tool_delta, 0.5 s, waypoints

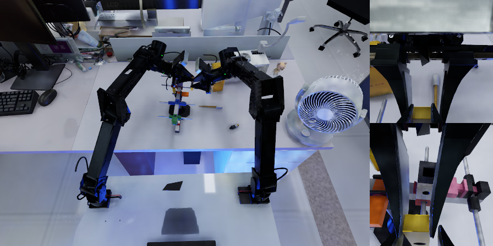R 29 688 661, -88 47 6, 8 1 100, 31. L 21 655 662, 91 41 -8, -8 -2 -100, 15. Camera 835, -1 84 54, 100 1 0

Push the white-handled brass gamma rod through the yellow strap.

R482502457498494501501 L504500499500501501485
